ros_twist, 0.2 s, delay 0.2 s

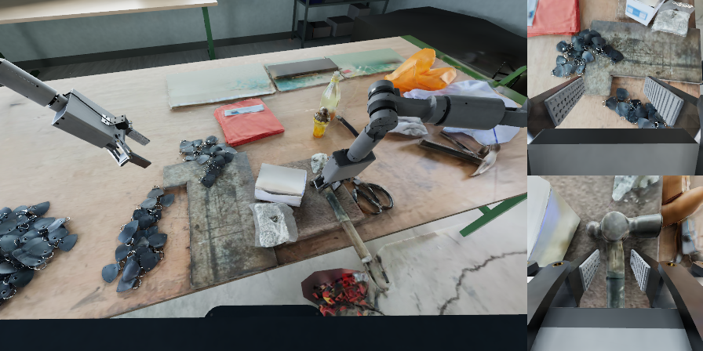R 485 -201 50, 26 6 -96, 26 -97 1, 43. L 501 312 187, 17 -47 -87, -95 -32 -1, 78. Base. Head 0 50. Camera 61 0 621, 64 0 -77, -1 -100 0

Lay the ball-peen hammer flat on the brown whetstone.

right_twist: {linear: {x: -0.011, y: 0.004, z: 0.096}, angular: {x: 0.00, y: 0.03, z: 0.00}}
right_gripper: {position: 0.044}
left_twist: {linear: {x: 0.000, y: 0.000, z: 0.000}, angular: {x: 0.00, y: 0.00, z: 0.00}}
left_gripper: {position: 0.080}
cmd_vel: {linear: {x: 0.000, y: 0.000}, angular: {z: 0.00}}
head: {pan: 0.00, tilt: 0.00}
